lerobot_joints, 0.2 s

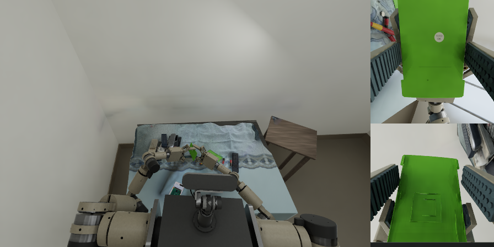R joints 137 -107 49 64 55 -15 -109, 525 35 184, 58 82 0, -33 22 -92, 62. L joints -119 -106 127 -108 -21 71 -82, 493 35 196, 40 -81 -43, 36 -29 89, 62. Camera -123 67 1183, 66 2 -75, 5 -100 2
{"right_j1.pos": 137.0, "right_j2.pos": -106.9, "right_j3.pos": 49.0, "right_j4.pos": 63.8, "right_j5.pos": 55.0, "right_j6.pos": -15.2, "right_j7.pos": -108.9, "right_grip.pos": 82, "left_j1.pos": -118.7, "left_j2.pos": -106.1, "left_j3.pos": 127.4, "left_j4.pos": -108.5, "left_j5.pos": -21.5, "left_j6.pos": 70.9, "left_j7.pos": -81.6, "left_grip.pos": 82}

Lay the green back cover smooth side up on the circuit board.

{"right_j1.pos": 137.0, "right_j2.pos": -106.9, "right_j3.pos": 49.0, "right_j4.pos": 63.8, "right_j5.pos": 55.0, "right_j6.pos": -15.2, "right_j7.pos": -108.9, "right_grip.pos": 99, "left_j1.pos": -118.7, "left_j2.pos": -106.2, "left_j3.pos": 127.3, "left_j4.pos": -108.4, "left_j5.pos": -21.5, "left_j6.pos": 71.0, "left_j7.pos": -81.4, "left_grip.pos": 76}
